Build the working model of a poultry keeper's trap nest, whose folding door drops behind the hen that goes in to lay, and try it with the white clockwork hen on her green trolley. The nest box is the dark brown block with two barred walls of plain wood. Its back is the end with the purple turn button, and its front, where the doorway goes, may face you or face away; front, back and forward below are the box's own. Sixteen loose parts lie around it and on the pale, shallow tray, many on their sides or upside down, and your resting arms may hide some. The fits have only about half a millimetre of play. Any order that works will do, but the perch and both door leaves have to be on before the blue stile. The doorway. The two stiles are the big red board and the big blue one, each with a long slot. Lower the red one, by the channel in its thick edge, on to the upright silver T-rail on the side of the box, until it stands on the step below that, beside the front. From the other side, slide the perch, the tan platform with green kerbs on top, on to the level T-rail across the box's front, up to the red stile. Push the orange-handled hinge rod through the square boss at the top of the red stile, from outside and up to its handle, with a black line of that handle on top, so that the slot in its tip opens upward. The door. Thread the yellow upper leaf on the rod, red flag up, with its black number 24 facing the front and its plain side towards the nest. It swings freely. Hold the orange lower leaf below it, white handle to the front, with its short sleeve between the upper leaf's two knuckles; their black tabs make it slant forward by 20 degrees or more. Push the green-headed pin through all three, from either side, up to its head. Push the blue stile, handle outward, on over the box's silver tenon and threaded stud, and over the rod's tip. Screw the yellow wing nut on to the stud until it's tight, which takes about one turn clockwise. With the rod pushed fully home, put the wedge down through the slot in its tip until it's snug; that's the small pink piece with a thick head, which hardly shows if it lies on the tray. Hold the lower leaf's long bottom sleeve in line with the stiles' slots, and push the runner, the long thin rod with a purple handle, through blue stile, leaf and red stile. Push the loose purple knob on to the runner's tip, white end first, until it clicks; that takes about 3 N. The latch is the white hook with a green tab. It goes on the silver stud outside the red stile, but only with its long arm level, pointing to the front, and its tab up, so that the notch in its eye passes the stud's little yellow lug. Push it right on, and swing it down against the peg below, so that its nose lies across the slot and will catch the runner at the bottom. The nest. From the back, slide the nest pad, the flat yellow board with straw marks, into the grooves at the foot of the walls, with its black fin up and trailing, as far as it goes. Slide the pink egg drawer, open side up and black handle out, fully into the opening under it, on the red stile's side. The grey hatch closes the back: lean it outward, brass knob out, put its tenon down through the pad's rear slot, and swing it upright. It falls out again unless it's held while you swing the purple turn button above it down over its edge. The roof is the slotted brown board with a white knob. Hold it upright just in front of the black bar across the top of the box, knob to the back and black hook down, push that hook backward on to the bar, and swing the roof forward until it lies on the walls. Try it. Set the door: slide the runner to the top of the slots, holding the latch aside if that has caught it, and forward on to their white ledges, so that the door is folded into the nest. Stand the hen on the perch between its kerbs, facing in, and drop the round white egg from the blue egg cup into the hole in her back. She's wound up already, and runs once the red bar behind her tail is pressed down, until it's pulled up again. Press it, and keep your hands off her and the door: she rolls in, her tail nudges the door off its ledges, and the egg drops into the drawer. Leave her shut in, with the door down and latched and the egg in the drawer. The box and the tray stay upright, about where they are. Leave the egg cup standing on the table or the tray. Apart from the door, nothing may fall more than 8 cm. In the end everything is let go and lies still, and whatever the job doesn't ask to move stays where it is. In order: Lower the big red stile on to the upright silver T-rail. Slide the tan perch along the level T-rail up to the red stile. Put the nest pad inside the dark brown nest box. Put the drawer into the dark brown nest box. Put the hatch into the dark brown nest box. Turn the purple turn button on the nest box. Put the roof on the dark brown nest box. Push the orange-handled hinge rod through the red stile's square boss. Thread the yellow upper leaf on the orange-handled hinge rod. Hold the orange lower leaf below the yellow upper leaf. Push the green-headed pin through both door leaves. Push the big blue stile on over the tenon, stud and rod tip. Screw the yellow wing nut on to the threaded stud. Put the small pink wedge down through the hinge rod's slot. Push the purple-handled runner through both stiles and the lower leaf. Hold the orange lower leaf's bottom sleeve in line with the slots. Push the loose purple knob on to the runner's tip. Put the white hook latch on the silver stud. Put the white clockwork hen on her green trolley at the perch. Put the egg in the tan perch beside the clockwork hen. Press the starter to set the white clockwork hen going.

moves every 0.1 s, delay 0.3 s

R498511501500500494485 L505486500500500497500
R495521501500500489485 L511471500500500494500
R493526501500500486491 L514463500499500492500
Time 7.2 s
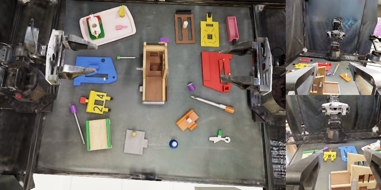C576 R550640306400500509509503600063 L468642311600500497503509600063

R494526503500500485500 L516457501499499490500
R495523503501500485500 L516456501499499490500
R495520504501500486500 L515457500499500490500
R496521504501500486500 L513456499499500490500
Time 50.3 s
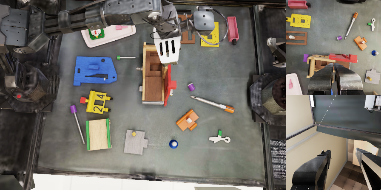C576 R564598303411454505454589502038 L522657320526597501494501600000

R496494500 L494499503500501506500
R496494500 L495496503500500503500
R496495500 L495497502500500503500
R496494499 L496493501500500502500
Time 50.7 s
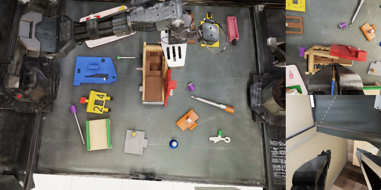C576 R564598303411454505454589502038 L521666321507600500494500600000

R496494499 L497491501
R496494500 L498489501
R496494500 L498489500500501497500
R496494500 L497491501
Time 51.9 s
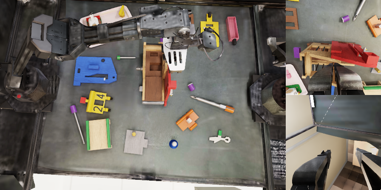C576 R564598303411454505454589502038 L520675321499600500494500600000

R496494499 L496479501500500496500
R496495499 L496479501500500496500
R496495499 L497478501500500496500
R496494499 L497477501500500496500
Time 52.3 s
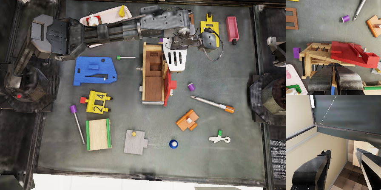C576 R564598303411454505454589502038 L520675321499600500494500600000

R496494499 L497478501500500496500
R496495500 L498478500500500496500
R496495499 L498478501500500496500
R496494499 L498478501500500495500
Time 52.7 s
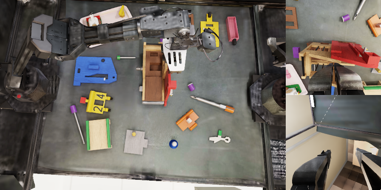C576 R564598303411454505454589502038 L520675321498600500494500600000

R496494499 L499478501500500495500
R496495499 L499478501500500495500
R496495499 L498478501500500496500
R496494499 L498478501500500496500
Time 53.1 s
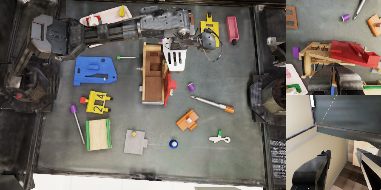C576 R564598303411454505454589502038 L520675321498600500494500600000

R496495499 L498478501500500496500
R496494499 L499478501500500495500
R496494499 L499479501500500495500
R496495499 L499479500500500495500
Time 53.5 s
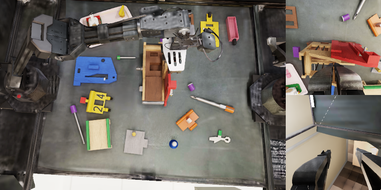C576 R564598303411454505454589502038 L519675321498600500494500600000

R496495499 L498479501500500496500
R495497500 L498478501500500496500
R496499500 L498479501500500496500
R498500500 L499479501500500495500
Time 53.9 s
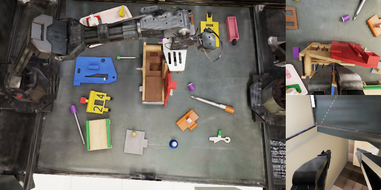C576 R564597303412454505454589502038 L520675321498600500494500600000

L499478501500500495500
R498500501 L499479501500500495500
L498479501500500496500
L497479501500500496500
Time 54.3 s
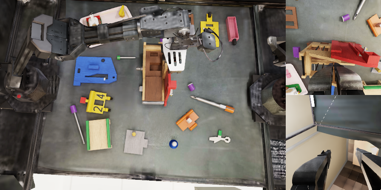C576 R563597303411454505454589502038 L520675321498600500494500600000

L497478501500500496500
L498479501500500496500
L498479501501497495500
L499479501502494493500
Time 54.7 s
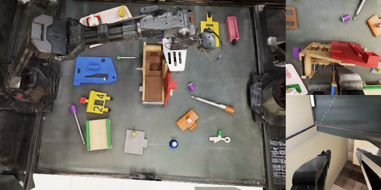C576 R563597303411454504454589502038 L520675321498600500494500600000

L499480501503492493500
L498476500503491492500
L497474498503492492500
L497474497503492492500
L498475495504493492500
